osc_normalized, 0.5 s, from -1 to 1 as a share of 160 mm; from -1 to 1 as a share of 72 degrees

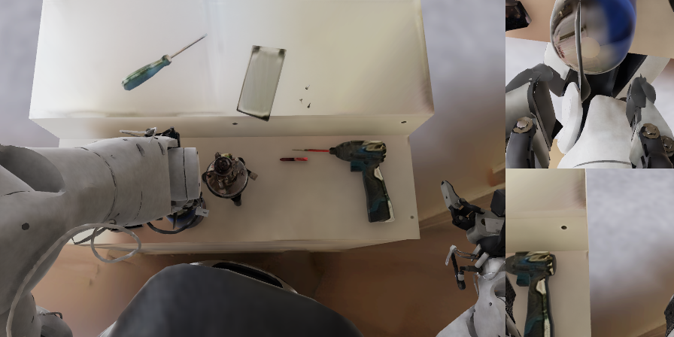R 454 -351 266, 93 25 -28, 26 -97 -1, 120. L 263 179 166, -5 10 -99, 40 -91 -11, 54. Camera 194 -4 984, 22 7 -97, 29 -96 0

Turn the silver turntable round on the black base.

[0.000, 0.000, 0.000, 0.000, 0.000, 0.000, -1.00, 0.000, -0.003, 0.338, -0.077, -0.046, -0.056, 0.09]
